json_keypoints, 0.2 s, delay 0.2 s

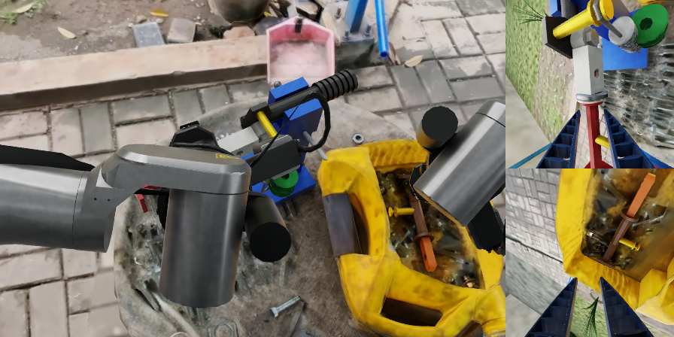R 525 -321 130, 44 -27 -85, -33 84 -43, 30. L 475 34 191, 66 4 -75, -67 -40 -62, 30. Camera 94 1 849, 50 -5 -87, 3 -100 7
{"right": {"points": [472.1, -289.3, 232.9, 533.6, -342.2, 141.1, 517.3, -300.6, 119.6]}, "left": {"points": [394.8, 28.6, 280.3, 457.6, 23.7, 175.1, 491.6, 43.7, 206.6]}}

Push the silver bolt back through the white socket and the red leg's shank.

{"right": {"points": [420.6, -258.0, 203.8, 531.1, -293.8, 164.6, 508.7, -281.1, 121.7]}, "left": {"points": [346.0, 8.2, 301.3, 410.1, 2.3, 196.7, 443.7, 25.2, 228.9]}}
